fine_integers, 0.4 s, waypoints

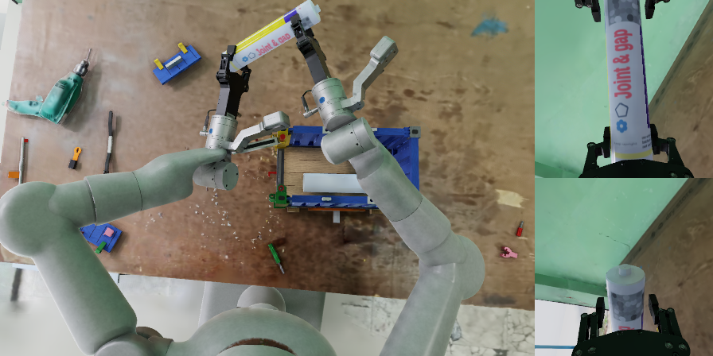R 663 24 342, 88 43 -21, 3 -49 -87, 55. L 614 152 270, 100 -3 4, 2 -48 -88, 46. Camera 265 32 1150, 12 2 -99, 16 -99 0
66338,2419,34176,-18316,6148,-11091,5504,61367,15240,27000,-15225,9314,-16178,4593

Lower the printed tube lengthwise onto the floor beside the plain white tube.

68014,3349,33714,-18300,6146,-11071,5514,61371,15254,27008,-15230,9311,-16174,92
